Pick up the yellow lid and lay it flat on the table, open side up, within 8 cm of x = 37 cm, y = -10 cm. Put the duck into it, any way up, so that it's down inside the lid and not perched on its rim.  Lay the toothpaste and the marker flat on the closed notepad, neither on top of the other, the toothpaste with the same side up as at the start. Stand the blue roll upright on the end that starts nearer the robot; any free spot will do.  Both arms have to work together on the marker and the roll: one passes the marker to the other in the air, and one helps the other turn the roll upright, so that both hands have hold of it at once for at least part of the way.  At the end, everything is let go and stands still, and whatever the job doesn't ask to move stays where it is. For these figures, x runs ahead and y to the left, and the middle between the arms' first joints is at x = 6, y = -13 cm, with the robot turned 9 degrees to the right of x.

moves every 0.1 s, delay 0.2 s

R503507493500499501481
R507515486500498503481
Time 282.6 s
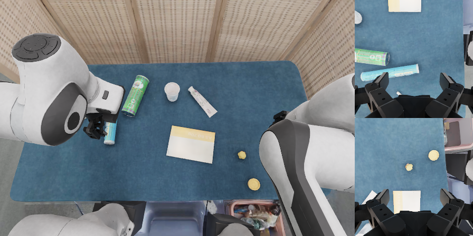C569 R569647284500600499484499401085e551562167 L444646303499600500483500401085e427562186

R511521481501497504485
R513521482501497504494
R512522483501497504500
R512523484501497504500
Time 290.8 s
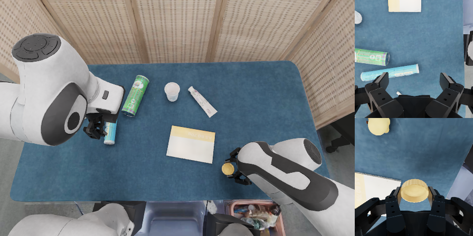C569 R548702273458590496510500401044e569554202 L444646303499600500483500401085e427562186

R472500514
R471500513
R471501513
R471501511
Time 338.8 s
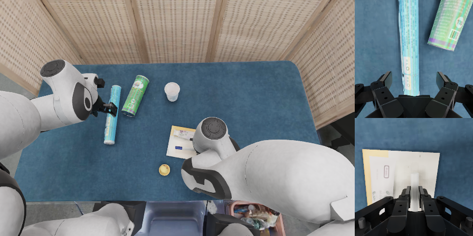C569 R522714293498600502488501401013e549559233 L421696328507600499600493497074e430556242

R501510500499503499490 L499517501500499503500
R501509501 L499515501500499503500
R500504501500501500490 L499505502
R499502501 L499504502
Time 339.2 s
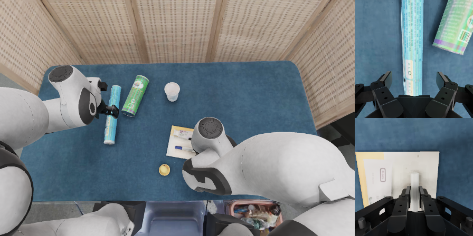C569 R522717293500600500483500401013e549561237 L420702328504600499600496499074e429557247

R500502501 L499506501
R500503500 L499509501501499501500
R500503500 L500508502
R500503501 L500507501500500502500
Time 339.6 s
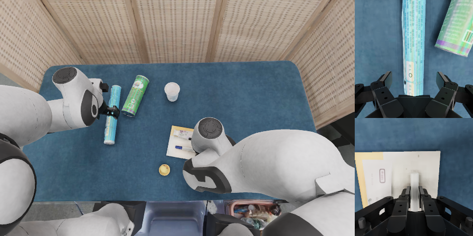C569 R522718293500600500483500402013e549562238 L420704328502600499600498499074e429558249

R500504500 L499506501
R500502501 L499503502
hold
hold
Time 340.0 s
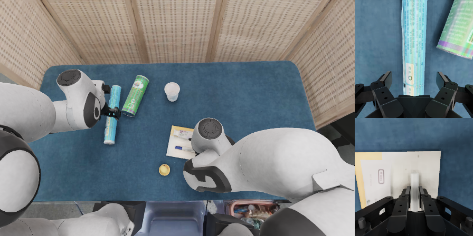C569 R522719293500600500483500402013e549562239 L420707328501600499600499500074e429559252

hold
hold
R500501500500500499517 L500504500
R500501500500500499517 L500508500
R500500500500500500517 L500512500
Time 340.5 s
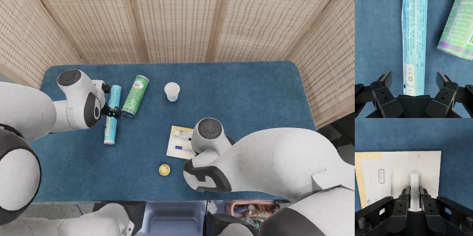C569 R521719293500600500483500402013e549562239 L420707329501600499600499500074e429560252

R501499500500500500509 L500512501
R501489500 L500511502
R500479499 L500512502
R500468500 L500512501
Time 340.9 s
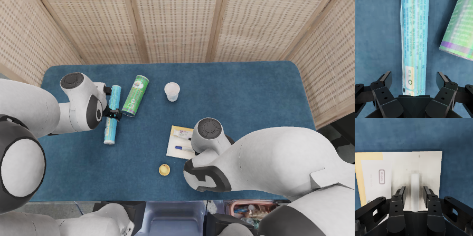C569 R522719294500600500483500402030e548562238 L420711329500600499600500500074e429561256

R501466501 L500511500
R500472501 L500508501
R501478503 L500506501
R500483505 L500505501
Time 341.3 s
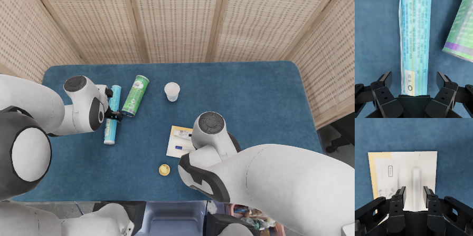C569 R521707295500600501483501402030e549557227 L420716329500600499600500500074e428563260

R500484506 L501504501
R500486504 L501503501
R501490502 L501502501
R500494501 L500502501
